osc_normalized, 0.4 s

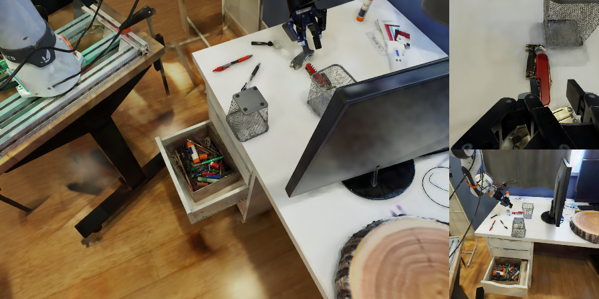R 442 564 76, 70 -27 -66, -35 -94 0, 37. Camera 680 -92 681, -30 35 -89, 75 67 1

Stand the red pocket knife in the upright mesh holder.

[0.050, -0.018, -0.166, 0.001, -0.001, -0.008, 0.16]
